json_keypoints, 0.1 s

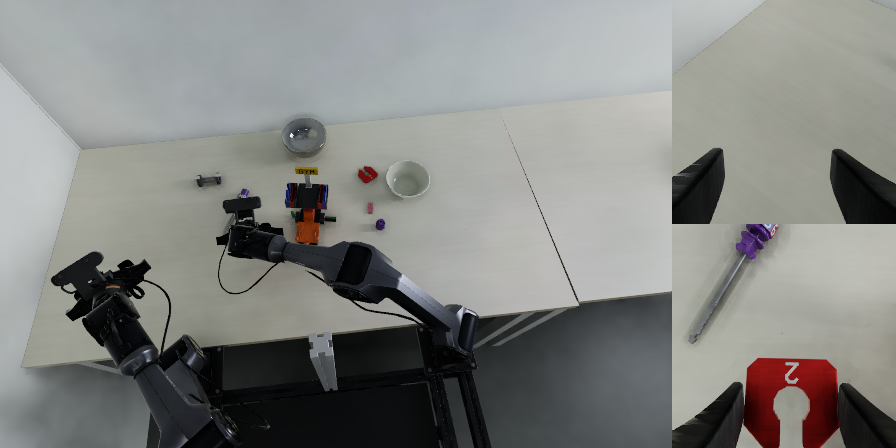R 325 161 84, 51 10 -85, 9 -99 -6, 53. L 169 429 237, 60 45 -66, 59 -81 -2, 63. Camera -156 -33 998, 47 -3 -88, -9 -100 -1
{"right": {"points": [263.7, 149.1, 186.6, 321.6, 197.3, 86.4, 328.4, 124.7, 82.0]}, "left": {"points": [96.5, 375.0, 316.3, 193.3, 395.7, 236.7, 144.4, 463.1, 238.3]}}

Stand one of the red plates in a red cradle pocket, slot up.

{"right": {"points": [271.2, 116.2, 217.8, 326.3, 145.0, 113.8, 326.0, 112.2, 109.8]}, "left": {"points": [96.5, 375.0, 316.3, 193.2, 395.8, 236.6, 144.3, 463.2, 238.4]}}
